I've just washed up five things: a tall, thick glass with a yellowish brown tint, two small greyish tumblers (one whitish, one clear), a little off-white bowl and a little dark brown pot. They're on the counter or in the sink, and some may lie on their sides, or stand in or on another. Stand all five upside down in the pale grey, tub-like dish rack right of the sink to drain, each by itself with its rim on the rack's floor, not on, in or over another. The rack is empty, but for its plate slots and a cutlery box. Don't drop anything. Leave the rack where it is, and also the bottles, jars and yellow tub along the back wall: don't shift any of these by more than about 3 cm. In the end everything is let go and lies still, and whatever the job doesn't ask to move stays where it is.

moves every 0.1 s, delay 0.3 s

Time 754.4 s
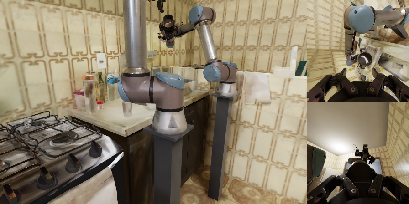C516 R529450612488452413402494517077 L519431604523558578484582444087

R533573508531484497490
R530579514535485495490
R527583522538487494490
R524586531541489492490
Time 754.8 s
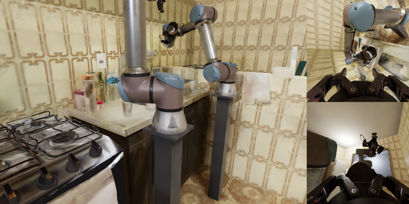C516 R536462610499467405400492504077 L519431604523558578484582444087

R520586540543492491490
R515585550545495489490
R511583559547499489490
R507578569549502488490
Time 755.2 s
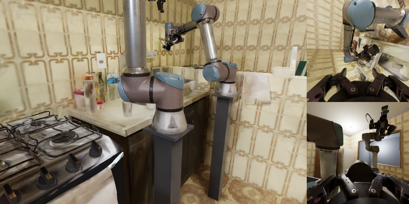C516 R543481614511496401401497490077 L519431604523558578484582444087

R503572577549506488490
R500564585550509488490
R497555591549513489490
R495546595549516490490
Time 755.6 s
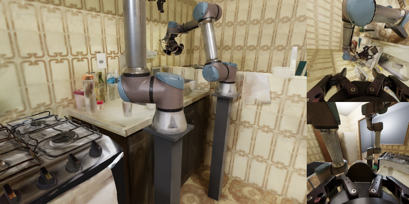C516 R547501625516532407401510486077 L519431604523558578484582444087

R494535597547518491490
R493525598546520493490
R493516597544522494490
R493507594542523496490
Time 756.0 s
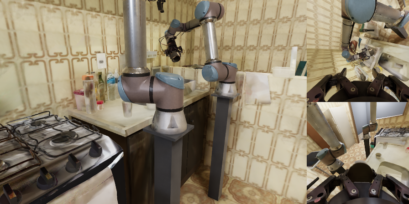C516 R547518649514569429403523504077 L519431604523558578484582444087

R494499589539523498490
R495493583536523499490
R497488576532522501490
R498485568528520501490
